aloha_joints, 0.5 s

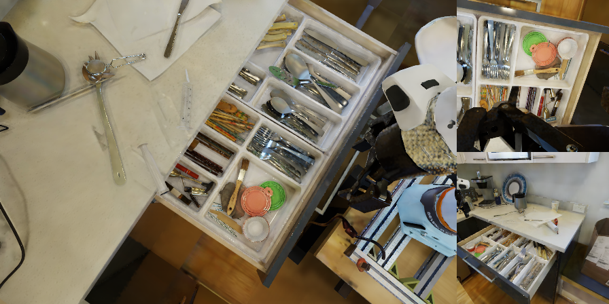R joints 14 -42 6 -141 15 107 -1, 325 180 250, 5 20 -98, -28 94 18, 88. Camera 456 354 749, 10 -13 -99, -77 -64 1
[0.244, -0.731, 0.110, -2.462, 0.263, 1.860, -0.022, 1.00]

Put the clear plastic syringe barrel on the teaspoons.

[0.162, -0.529, 0.224, -2.399, 0.220, 2.049, 0.229, 0.89]
